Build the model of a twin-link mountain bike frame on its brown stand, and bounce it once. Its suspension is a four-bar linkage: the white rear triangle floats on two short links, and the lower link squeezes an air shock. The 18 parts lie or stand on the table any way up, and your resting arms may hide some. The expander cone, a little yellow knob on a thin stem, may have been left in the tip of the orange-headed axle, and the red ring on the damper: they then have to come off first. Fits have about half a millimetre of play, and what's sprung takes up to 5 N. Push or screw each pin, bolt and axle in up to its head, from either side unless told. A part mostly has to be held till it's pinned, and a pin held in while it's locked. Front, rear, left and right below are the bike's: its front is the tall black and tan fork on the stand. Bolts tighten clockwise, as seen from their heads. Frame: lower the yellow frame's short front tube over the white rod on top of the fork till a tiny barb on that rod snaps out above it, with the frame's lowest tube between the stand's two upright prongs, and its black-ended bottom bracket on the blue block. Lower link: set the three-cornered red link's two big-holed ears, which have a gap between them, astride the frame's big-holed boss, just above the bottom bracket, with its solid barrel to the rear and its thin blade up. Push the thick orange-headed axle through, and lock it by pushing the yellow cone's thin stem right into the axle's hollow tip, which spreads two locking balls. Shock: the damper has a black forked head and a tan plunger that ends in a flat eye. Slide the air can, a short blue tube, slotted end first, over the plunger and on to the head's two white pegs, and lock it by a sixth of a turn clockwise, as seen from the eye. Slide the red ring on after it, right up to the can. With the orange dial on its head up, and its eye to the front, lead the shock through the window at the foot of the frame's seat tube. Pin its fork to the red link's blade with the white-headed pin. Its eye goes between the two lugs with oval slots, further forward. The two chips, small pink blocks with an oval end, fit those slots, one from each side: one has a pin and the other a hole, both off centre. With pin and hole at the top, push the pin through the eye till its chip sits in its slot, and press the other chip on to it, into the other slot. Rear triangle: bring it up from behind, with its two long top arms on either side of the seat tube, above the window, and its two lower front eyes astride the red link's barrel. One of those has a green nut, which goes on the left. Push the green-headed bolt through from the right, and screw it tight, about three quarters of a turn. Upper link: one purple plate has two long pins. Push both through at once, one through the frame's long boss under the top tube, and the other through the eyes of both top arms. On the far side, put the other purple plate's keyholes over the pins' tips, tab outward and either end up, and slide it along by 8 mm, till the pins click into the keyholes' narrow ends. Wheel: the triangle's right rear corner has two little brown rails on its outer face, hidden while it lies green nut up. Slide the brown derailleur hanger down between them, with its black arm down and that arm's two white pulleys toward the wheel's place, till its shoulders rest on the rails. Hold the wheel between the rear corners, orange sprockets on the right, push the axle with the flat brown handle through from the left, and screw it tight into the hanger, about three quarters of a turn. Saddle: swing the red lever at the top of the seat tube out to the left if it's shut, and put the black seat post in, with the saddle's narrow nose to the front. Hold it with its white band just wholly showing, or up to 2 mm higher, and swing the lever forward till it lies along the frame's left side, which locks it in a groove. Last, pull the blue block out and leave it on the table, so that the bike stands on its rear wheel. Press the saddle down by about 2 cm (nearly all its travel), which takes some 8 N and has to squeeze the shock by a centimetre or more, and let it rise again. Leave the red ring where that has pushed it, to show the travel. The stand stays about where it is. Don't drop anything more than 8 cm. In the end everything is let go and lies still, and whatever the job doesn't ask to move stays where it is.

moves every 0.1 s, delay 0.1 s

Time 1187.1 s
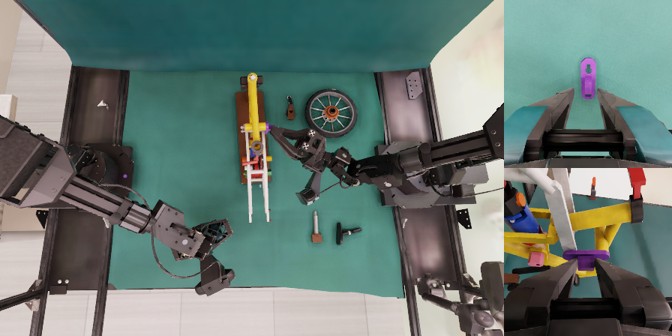C577 R512636301411493546500401485019 L471688239501600500409501458026

L496512504
L497511504
L496510504
L496510504
